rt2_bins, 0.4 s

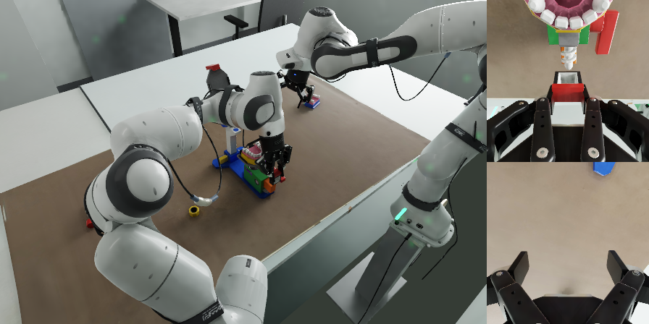R 493 -178 242, 21 4 -98, 90 39 20, 87. L 299 34 140, -27 -1 -96, 0 -100 1, 37. Camera -175 522 868, 57 -42 -70, -59 -81 0

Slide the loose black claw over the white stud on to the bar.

0 142 87 119 140 124 90 0 128 128 128 129 126 128 255
